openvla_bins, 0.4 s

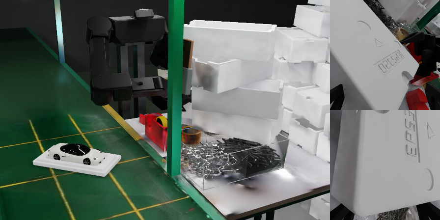R 123 -20 1993, 66 43 62, 75 -44 -50, 73. L 155 -114 2118, 11 61 -78, -78 -44 -45, 100. Camera 793, 0 -94 -35

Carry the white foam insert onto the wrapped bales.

157 125 127 139 161 133 190 175 138 110 131 115 122 251
